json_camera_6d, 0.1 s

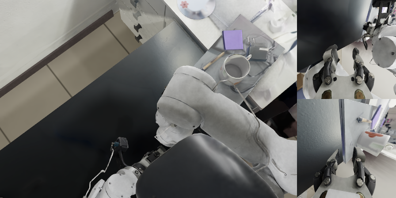R 204 -8 1207, 50 -41 76, 42 -66 -63, 41. L 32 183 1111, 52 -32 79, 47 -67 -58, 43. Camera 1206, 0 -23 -97
{"right": {"position": [0.204, -0.008, 1.207], "rotation": [-0.755, -0.636, 0.158, 0.422, -0.656, -0.625], "gripper": 0.041}, "left": {"position": [0.032, 0.183, 1.111], "rotation": [-0.716, -0.672, 0.192, 0.470, -0.667, -0.578], "gripper": 0.043}}

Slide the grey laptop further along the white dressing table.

{"right": {"position": [0.203, -0.007, 1.213], "rotation": [-0.757, -0.635, 0.157, 0.421, -0.657, -0.625], "gripper": 0.040}, "left": {"position": [0.022, 0.190, 1.112], "rotation": [-0.721, -0.670, 0.177, 0.490, -0.673, -0.554], "gripper": 0.044}}
